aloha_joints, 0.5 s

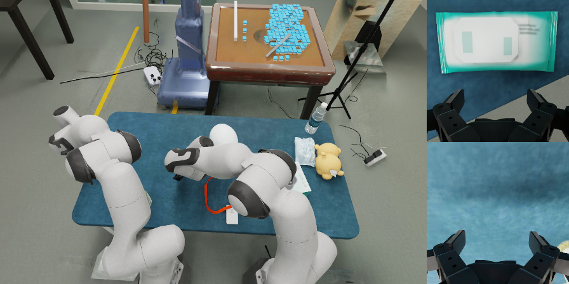R joints 42 30 7 -117 54 163 47, 430 249 70, 3 48 -88, -100 7 0, 85. L joints 25 41 22 -93 -20 126 124, 491 700 67, -4 -8 -100, -91 41 0, 85. Camera -129 28 1169, 56 4 -83, 8 -100 1
[0.438, 0.723, 0.379, -1.630, -0.352, 2.199, 2.164, 1.00, 0.737, 0.519, 0.128, -2.048, 0.935, 2.844, 0.821, 1.00]

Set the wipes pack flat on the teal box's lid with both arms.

[0.461, 0.784, 0.339, -1.666, -0.368, 2.311, 2.180, 1.00, 0.737, 0.519, 0.128, -2.048, 0.935, 2.844, 0.821, 1.00]
